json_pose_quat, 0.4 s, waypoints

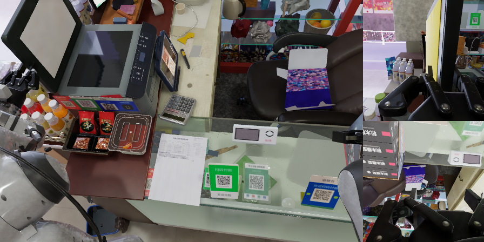R 349 -362 385, 49 -2 -87, 2 100 -2, 89. L 605 660 399, 99 -11 0, -11 -99 1, 39. Camera 4 8 1104, 47 12 -87, 6 -99 -11
{"right": {"position": [0.349, -0.362, 0.385], "rotation": [0.254, 0.006, 0.967, -0.009], "gripper": 0.089}, "left": {"position": [0.605, 0.660, 0.399], "rotation": [0.041, 0.705, -0.034, 0.707], "gripper": 0.039}}

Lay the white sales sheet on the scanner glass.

{"left": {"position": [0.603, 0.661, 0.401], "rotation": [0.037, 0.705, -0.033, 0.707], "gripper": 0.038}}
